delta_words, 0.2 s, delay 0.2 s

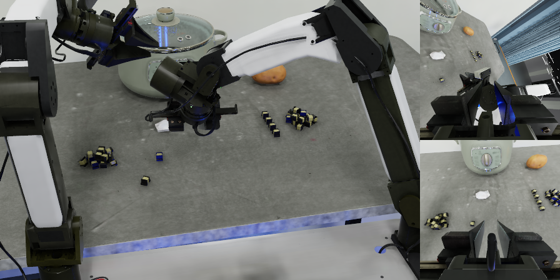R -39 661 1101, -11 74 66, 99 3 14, 26. L -109 468 1047, 81 46 38, 57 -77 -29, 26. Camera 748, 0 53 85, 100 0 0

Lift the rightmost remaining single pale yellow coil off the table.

R left 36 down 11 near 13 tipnear 4 cw 2 tipright 1 open 1 L left 10 up 14 near 2 tipnear 12 ccw 7 tipleft 1 open 1
